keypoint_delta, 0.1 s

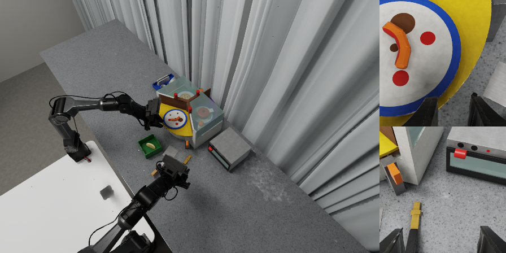R -33 858 347, 43 59 68, 84 1 -55, 49. L -144 924 609, 65 76 -2, -4 1 -100, 24. Camera 1065, 0 84 54, 100 0 0

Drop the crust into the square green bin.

R500500500496500502504500497 L512485509514492529505490520
